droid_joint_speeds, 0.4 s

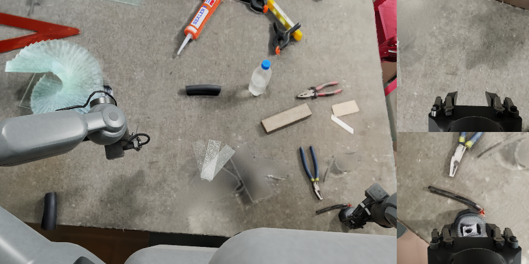R joints -72 -12 -16 112 63 -32 -8, 204 -461 28, 0 1 -100, 64 -77 0, 61. L joints 126 34 -63 -116 18 -14 50, 351 280 136, 0 0 -100, -31 95 0, 56. Camera 112 42 1087, 32 2 -95, 6 -100 0

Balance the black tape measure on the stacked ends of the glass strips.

[0.08, -0.44, 0.03, 0.31, 0.37, 0.02, 0.02, 0.50, 0.00, 0.00, 0.00, 0.00, 0.00, 0.00, 0.00, 0.37]
